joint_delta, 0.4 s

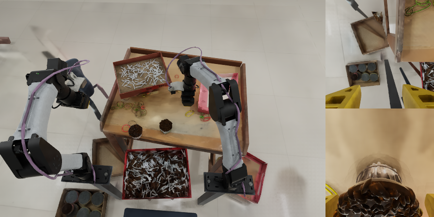R joints 24 133 113 -69 0 -66, 415 -127 42, 1 0 -100, 100 0 1, 83. L joints 11 72 71 -75 4 15, 242 346 191, 25 -2 -97, -8 -100 0, 40. Camera -177 -38 881, 52 4 -85, 7 -100 0

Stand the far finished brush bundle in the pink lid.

R499505488506498499501 L500500500500500500501
